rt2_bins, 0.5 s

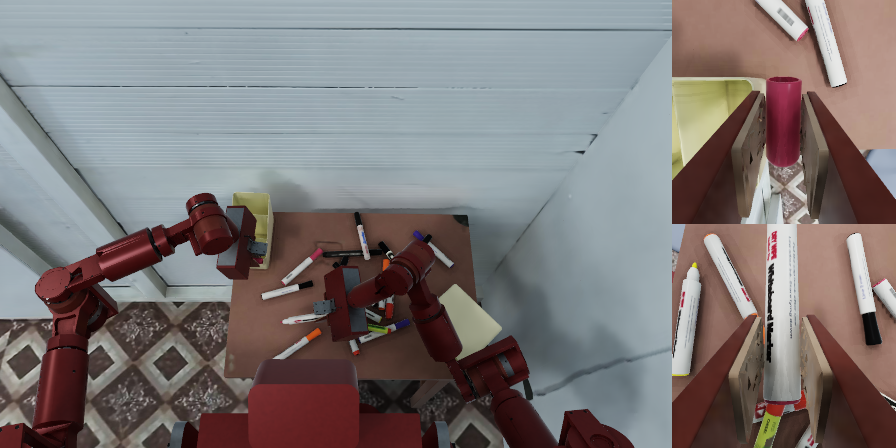R 347 -5 116, 3 50 -87, 99 13 11, 15. L 476 151 120, 3 -22 -98, -100 8 -4, 14. Camera -1 -21 1282, 44 -1 -90, 0 -100 1

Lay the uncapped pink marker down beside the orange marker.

0 115 126 112 140 139 151 255 148 134 126 131 123 132 255
